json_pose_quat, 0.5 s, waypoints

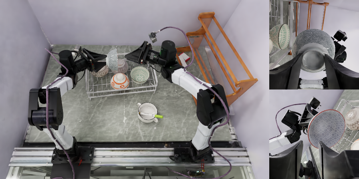R 410 33 303, 42 91 -3, 48 -25 -84, 34. L 434 161 247, 64 -76 -9, 10 -4 99, 47. Camera -181 36 967, 52 -4 -85, -1 -100 4
{"right": {"position": [0.410, 0.033, 0.303], "rotation": [0.612, -0.715, -0.051, -0.334], "gripper": 0.034}, "left": {"position": [0.434, 0.161, 0.247], "rotation": [0.638, 0.688, 0.271, 0.214], "gripper": 0.047}}

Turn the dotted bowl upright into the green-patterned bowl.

{"right": {"position": [0.411, 0.034, 0.322], "rotation": [0.633, -0.679, -0.058, -0.367]}, "left": {"position": [0.428, 0.159, 0.272], "rotation": [0.670, 0.667, 0.230, 0.231], "gripper": 0.000}}
